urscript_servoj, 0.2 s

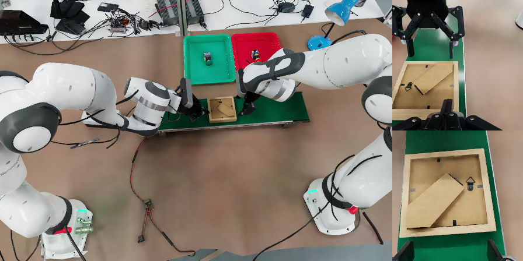R joints 38 7 -3 -143 52 155 -99, 407 -217 96, 2 40 -92, 100 -6 -1, 88. L joints -38 23 -18 -118 -100 156 129, 361 -63 147, -1 -79 -61, -100 1 1, 0. Camera -191 1 1083, 45 -2 -89, -8 -100 -2
servoj([0.6550, 0.1225, -0.0541, -2.4898, 0.9118, 2.7139, -1.7254]) # right
rq_move(0) # right
servoj([-0.6717, 0.4002, -0.3074, -2.0676, -1.7409, 2.7302, 2.2529]) # left
rq_move(255) # left

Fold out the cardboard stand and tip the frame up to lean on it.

servoj([0.6806, 0.0443, -0.0630, -2.5373, 0.7937, 2.7445, -1.4886]) # right
